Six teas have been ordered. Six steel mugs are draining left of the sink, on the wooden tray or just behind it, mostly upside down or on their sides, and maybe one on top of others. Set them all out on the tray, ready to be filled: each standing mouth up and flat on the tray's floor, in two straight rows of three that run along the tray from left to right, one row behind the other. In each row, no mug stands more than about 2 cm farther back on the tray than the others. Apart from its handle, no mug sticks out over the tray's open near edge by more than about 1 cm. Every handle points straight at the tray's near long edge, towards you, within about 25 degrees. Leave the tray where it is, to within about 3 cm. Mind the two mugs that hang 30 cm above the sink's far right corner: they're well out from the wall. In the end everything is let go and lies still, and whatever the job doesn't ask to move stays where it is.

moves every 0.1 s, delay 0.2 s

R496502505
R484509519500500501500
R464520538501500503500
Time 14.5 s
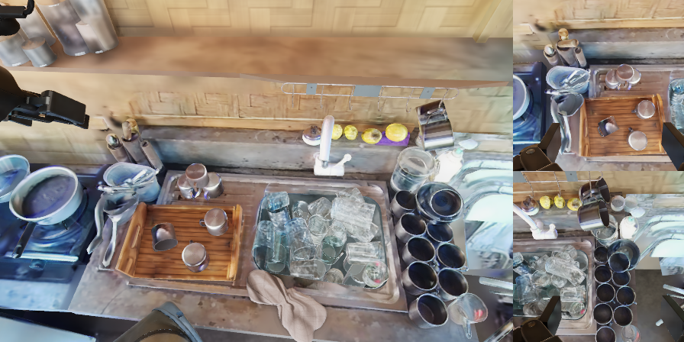C555 R598590314504588548599502488087 L420588333504587549600501490088

R442533554501499504500
R420544561501499506500
R400554561501499507500
R382564552501499508500
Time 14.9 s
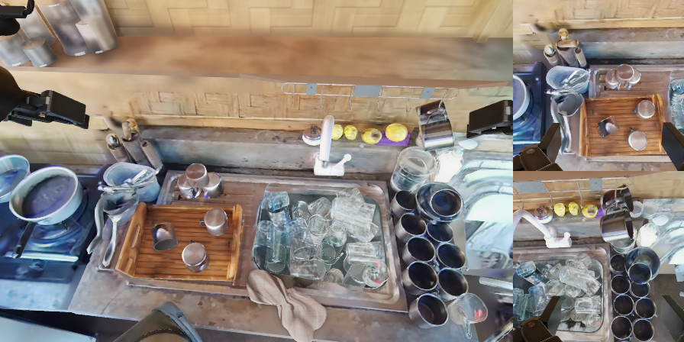C555 R584597328501587549599506489087 L420588333504587549600501490088

R369571538501499508500
R414548518500499505500
R412550506500499506500
R403557494501499507500
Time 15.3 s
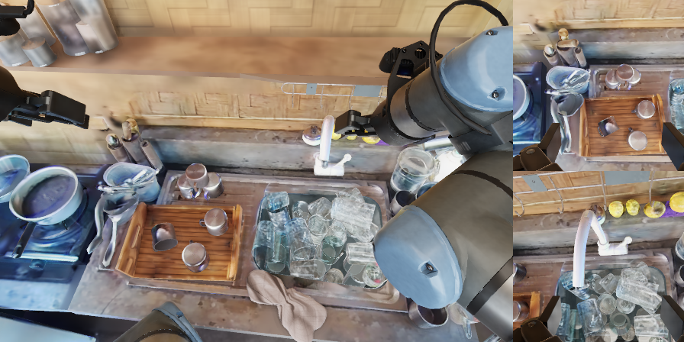C555 R542620345492586550598515490087 L420588333504587549600501490088

R413552493500499506500
R422549483500499505500
R422550475500499506500
R401565460499498508500
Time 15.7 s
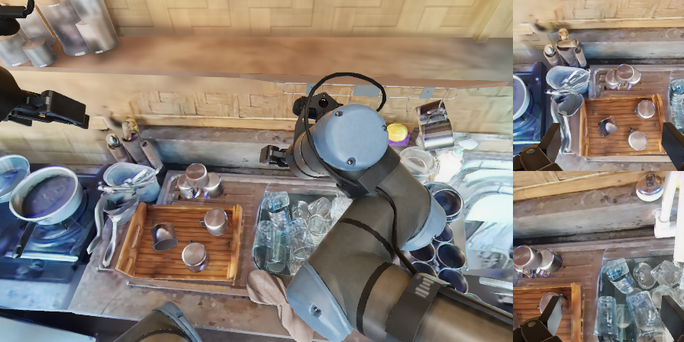C555 R511638344484585550597523491087 L420588333504587549600501490088

R424554460499499507500
R446541465499499505500
R468525477500500503500
R487511490
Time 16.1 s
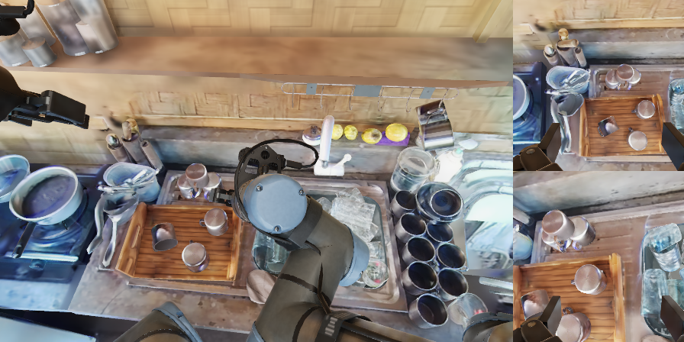C555 R482657331476584549595531493087 L420588333504587549600501490088

R497503498
hold
hold
hold
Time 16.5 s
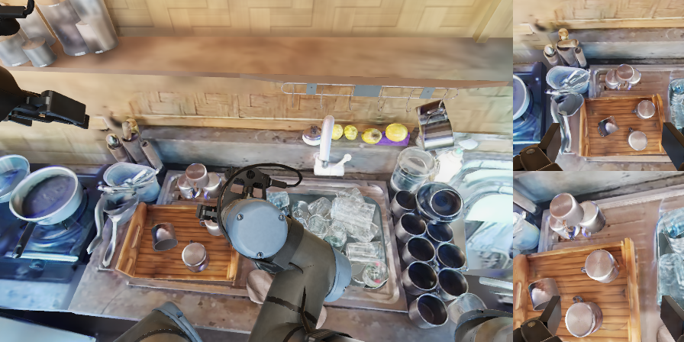C555 R477661327475583549594533493087 L419588333504587549600501490088

L498505503499499499500
L494518510496497497500
L488539519491495495500
L485561527486492492500
L485582531482490491500
L489599532479488491500
L495613527476487493500
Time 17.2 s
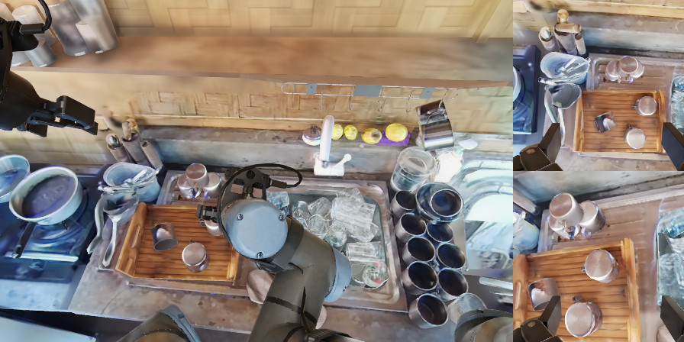C555 R477662327475583549594533493087 L415603340507592538600494498088

L503622518475487495500
L511626507474487498500
L517623495475488500500
L520615485476489502500
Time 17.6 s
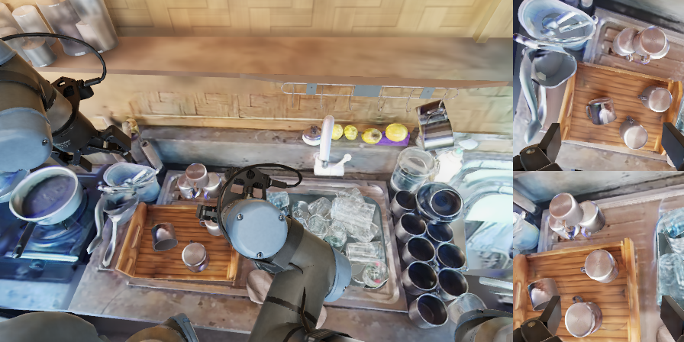C555 R477662327475583549594533493087 L414644348511599511598487517088

L520601478479491504500
L518584475483493505500
L515562477487494504500
L510539483492496503500
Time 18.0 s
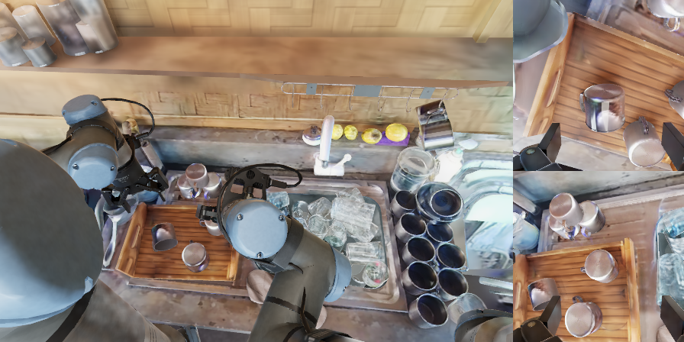C555 R477662327475583549594533493087 L421687342508598481594499533088

L505517492496498501500
L501505498
hold
hold
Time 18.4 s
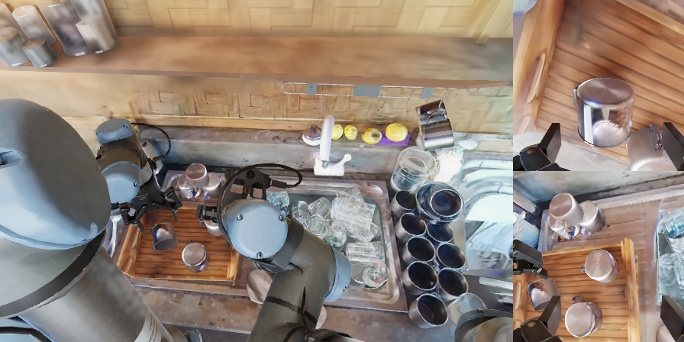C555 R477662327475583549594533493087 L424697338506597475593504537088

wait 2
L500501499
L500503499
L500504499500499501500
L500504499
L500503498
L500503498499500501500
L500503498
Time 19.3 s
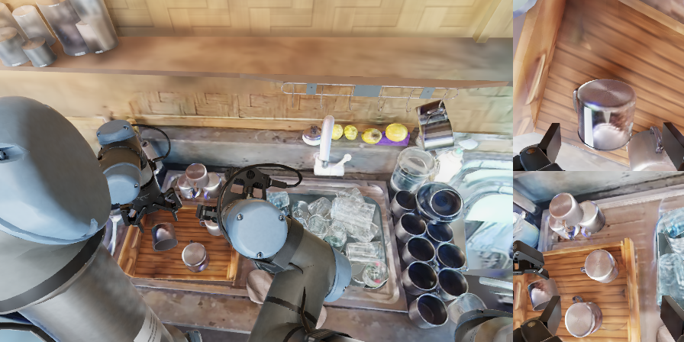C555 R477662327475583549594533493087 L424698338506597475593504537088

L500503499499499501500
L500503499
L500503499
L500503499500499501500
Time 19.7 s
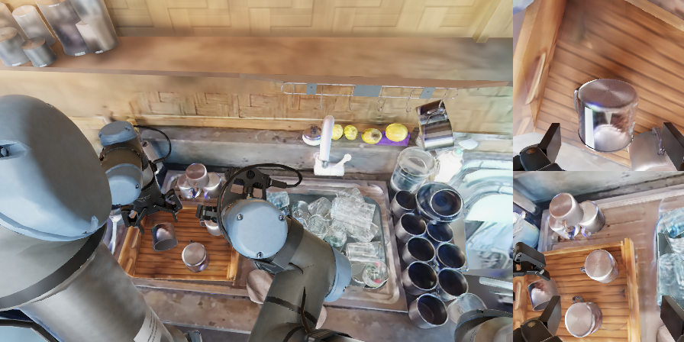C555 R477662327475583549594533493087 L424699337505596474592505538088

L500503499
L500503498
L501503498
L500503498500500501500
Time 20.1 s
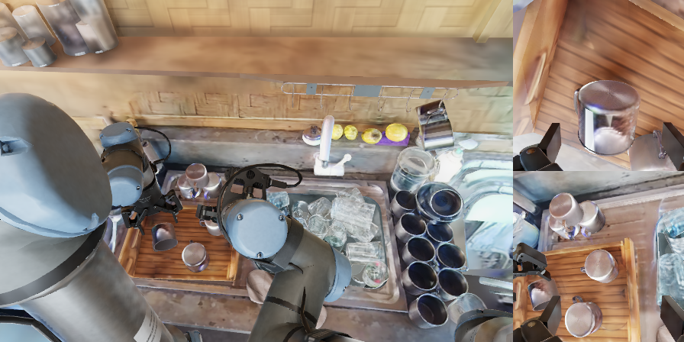C555 R477662327475583549594533493087 L423700337505596474592506539088

L500502499
hold
hold
hold
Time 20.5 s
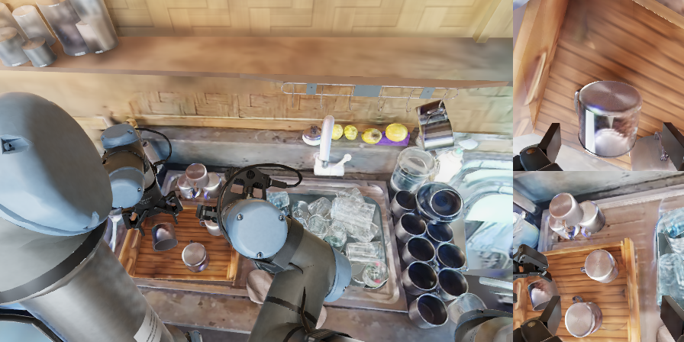C555 R477662327475583549594533493087 L423701337504596474592507539088

R495503501499499501500 L500507499
R491505503498499503500 L499512499
R487507504497499504500 L499517499
R488506505497500504500 L499516499
R487507505497500503500 L499517499
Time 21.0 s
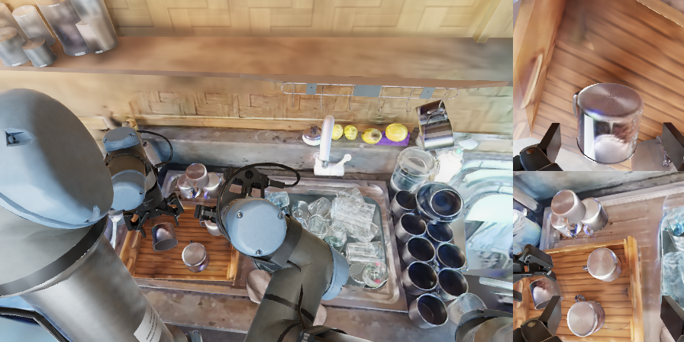C555 R474663328472584547593535493087 L423704337504596474592507539088

R488506505497500503500 L498516499
R487506504495499506500 L498512499
R488506504492498509500 L499507500
R487506504491498511500 L499503500500500500489
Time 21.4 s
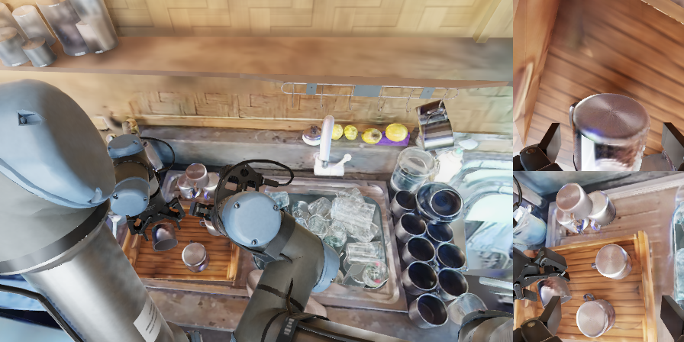C555 R470666329469584543592539492087 L423710336504596474592507539088

R487506504491498511500 L499501500500500500489
R487506504492498511500 L499500500500500500460
R487506505492497511500 L500499500500500500460
R487506505493497511500 L500499500500500500460
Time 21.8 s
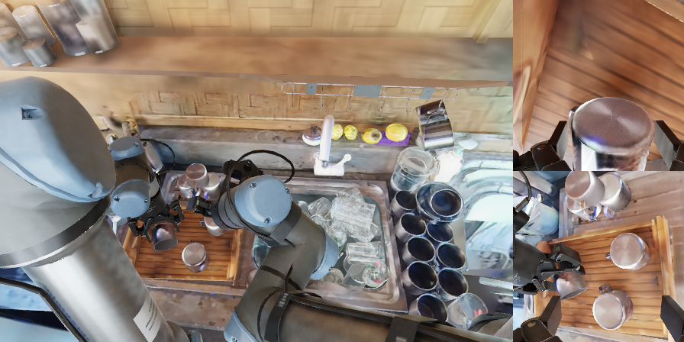C555 R466668330457584534587548490087 L423711336504596474592507539077

R487506505493497511500 L500499500500500500470
R487506504494497509500 L500493501499498499470
R487506505496498507500 L501487501499497498470
R487506505497498505500 L501482502498496497490
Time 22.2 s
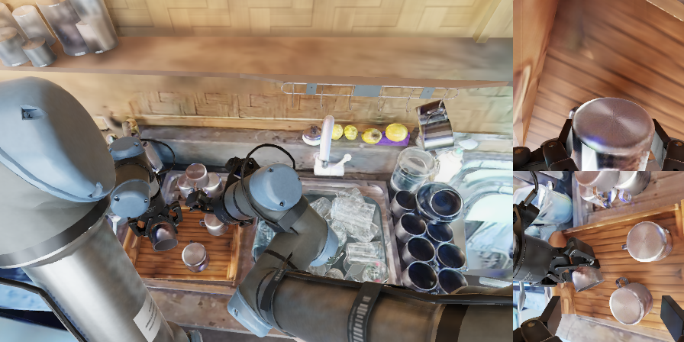C555 R462670332445580525580559488087 L423710336504596473592507539066

R487507505497499505500 L502483501499496497490
R488506504497498504500 L501484502499496497490
R488506504496498507500 L502485502498492495490
R488505504495497509500 L502485503496489492490
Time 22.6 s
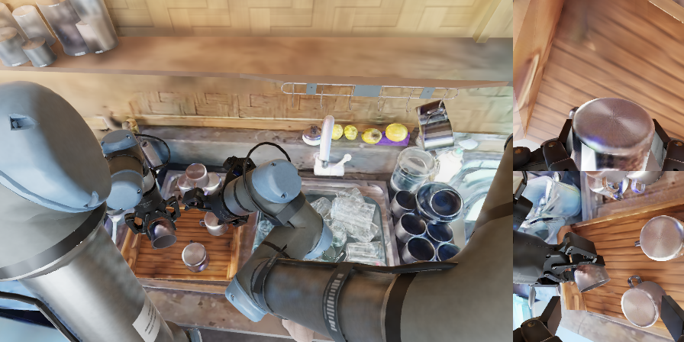C555 R457673334439577520576563487087 L424705336509595472590505543066

R488506505494496512500 L503484503494487490490
R488506504494495512500 L504484502494487490490
R488506505495495512500 L504484503495487490490
R487505504495495511500 L504485503495487490490
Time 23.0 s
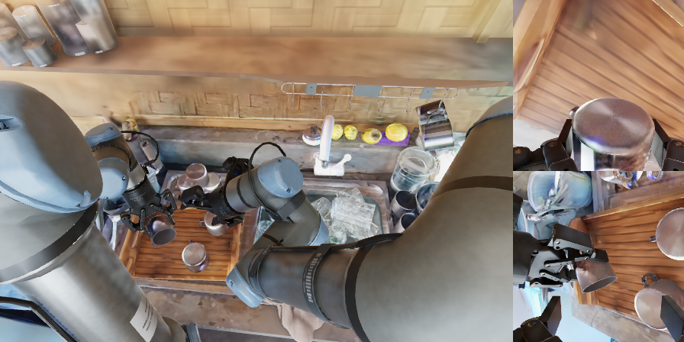C555 R453675335430571512569571486087 L425700337522592468584499554066

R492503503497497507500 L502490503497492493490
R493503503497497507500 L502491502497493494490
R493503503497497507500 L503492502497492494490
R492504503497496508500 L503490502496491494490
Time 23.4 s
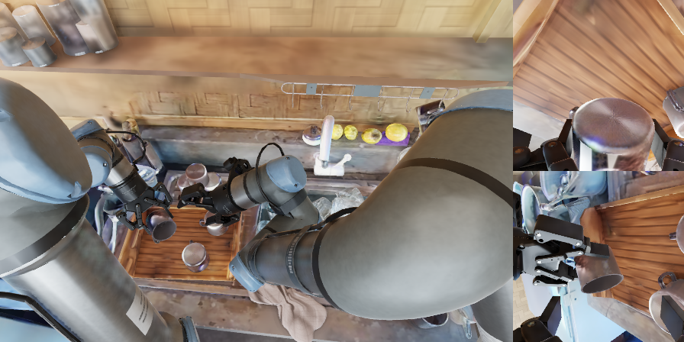C555 R449677336422562505561578485087 L426695337536587467575493565066

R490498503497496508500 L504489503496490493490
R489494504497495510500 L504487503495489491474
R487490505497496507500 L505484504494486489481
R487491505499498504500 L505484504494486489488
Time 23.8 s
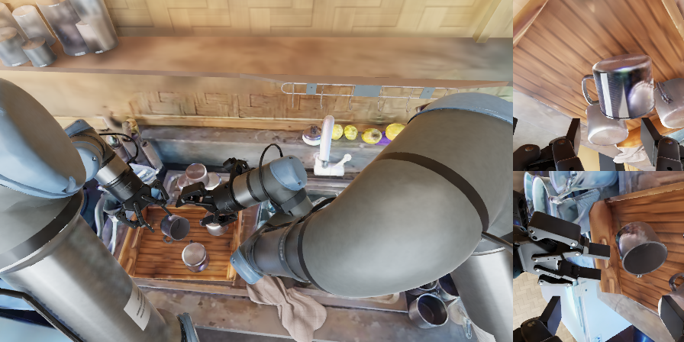C555 R446677337416554499554583485087 L427691338547583468567491574052

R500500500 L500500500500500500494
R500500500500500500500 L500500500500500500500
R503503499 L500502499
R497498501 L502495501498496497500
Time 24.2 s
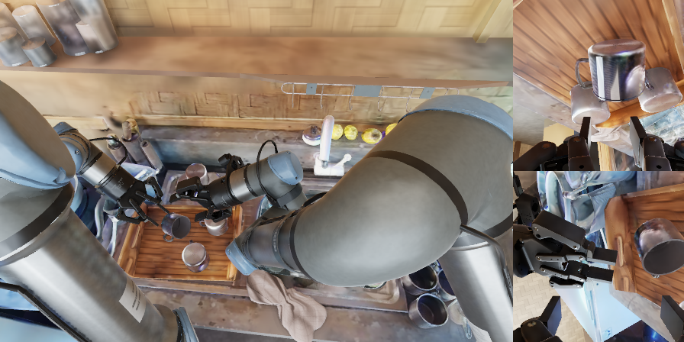C555 R444676338413550496550585485087 L428688339556577470558489580037

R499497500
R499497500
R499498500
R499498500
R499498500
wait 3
